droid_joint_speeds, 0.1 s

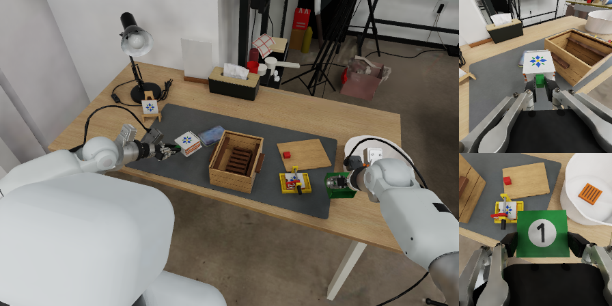R joints 66 26 -112 89 105 -42 -3, 603 -373 122, 48 16 -86, 30 -95 -1, 80. L joints 5 -20 36 -108 -81 28 -5, 596 204 125, 70 -42 -58, -50 -86 1, 16. Camera -74 -188 968, 63 18 -75, 28 -96 0

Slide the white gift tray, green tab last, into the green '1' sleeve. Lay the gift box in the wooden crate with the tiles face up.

[-0.05, 0.40, 0.05, -0.18, -0.77, 0.16, -1.17, 0.61, -0.26, -0.13, 0.07, 0.52, 0.66, -0.05, 1.41, 1.00]
